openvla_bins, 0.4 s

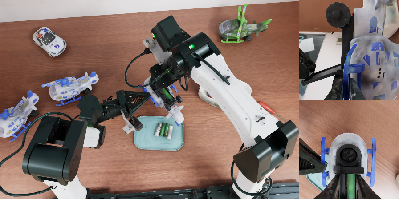R 35 -68 745, -26 14 96, 80 -53 29, 17. L -11 -9 795, 93 -34 13, -1 35 94, 6. Camera 900, 0 -32 -95

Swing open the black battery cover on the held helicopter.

138 124 103 128 130 130 42 128 128 128 128 128 128 0
